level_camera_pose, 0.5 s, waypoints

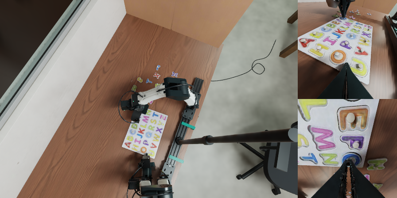R -48 1089 249, 4 100 0, -95 4 32, 8. L -8 1096 -47, 1 47 88, 99 -13 6, 0. Camera 1115, 0 96 29, 100 0 0
R488772312504600500405504532008 L498774238501547588599487506000

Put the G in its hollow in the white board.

R487773312503600500405503532000 L499779235502558582599486507000
